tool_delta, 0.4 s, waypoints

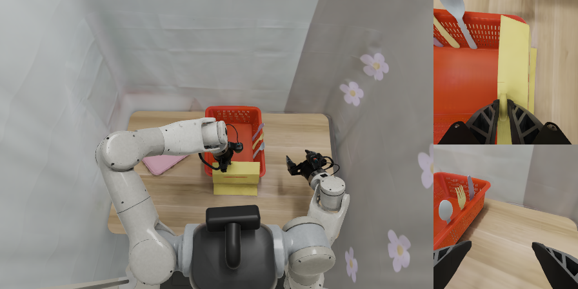R 320 1072 407, -25 56 79, 95 -1 30, 82. L 37 1075 384, 27 96 -7, 1 -8 -100, 9. Camera 1228, -1 92 39, 100 1 0

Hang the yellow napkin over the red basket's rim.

L483491556485499495491
